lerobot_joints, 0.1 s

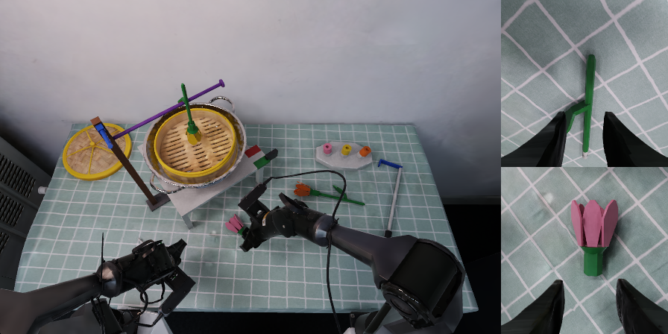R joints 47 97 -52 17 28 -17, 231 -13 70, 15 36 -92, 76 -63 -13, 36. L joints -50 75 -28 17 51 68, 140 207 64, 16 19 -97, -77 64 0, 26. Camera -17 -15 849, 50 1 -87, 1 -100 0
{"right_j1.pos": 46.6, "right_j2.pos": 96.6, "right_j3.pos": -51.7, "right_j4.pos": 17.1, "right_j5.pos": 27.7, "right_j6.pos": -16.9, "right_grip.pos": 36, "left_j1.pos": -49.6, "left_j2.pos": 74.5, "left_j3.pos": -27.8, "left_j4.pos": 16.8, "left_j5.pos": 50.8, "left_j6.pos": 67.9, "left_grip.pos": 26}

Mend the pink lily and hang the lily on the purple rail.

{"right_j1.pos": 46.6, "right_j2.pos": 97.2, "right_j3.pos": -51.3, "right_j4.pos": 16.9, "right_j5.pos": 27.4, "right_j6.pos": -17.0, "right_grip.pos": 37, "left_j1.pos": -49.6, "left_j2.pos": 74.5, "left_j3.pos": -27.8, "left_j4.pos": 16.8, "left_j5.pos": 50.8, "left_j6.pos": 67.9, "left_grip.pos": 27}
